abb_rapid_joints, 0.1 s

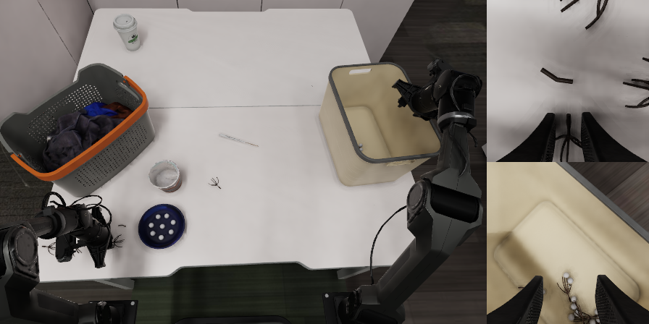R joints -21 119 -119 -2 65 21, 494 -501 256, 46 -18 -87, -64 -75 -18, 39. L joints 14 100 -30 0 24 -91, 203 353 12, -1 -1 -100, 97 25 -1, 20. Camera -2 -2 866, 48 -5 -88, -3 -100 3
T_ROB_R: MoveAbsJ [-21.4,118.9,-119.0,-1.9,64.6,21.2], vmax, fine, tool0;
T_ROB_R: g_MoveTo 38.8;
T_ROB_L: MoveAbsJ [14.0,100.1,-29.7,0.1,24.5,-91.0], vmax, fine, tool0;
T_ROB_L: g_MoveTo 19.9;

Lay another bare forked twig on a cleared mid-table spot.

T_ROB_R: g_MoveTo 40.1;
T_ROB_L: MoveAbsJ [14.0,101.4,-29.5,0.5,23.6,-91.4], vmax, fine, tool0;
T_ROB_L: g_MoveTo 11.1;
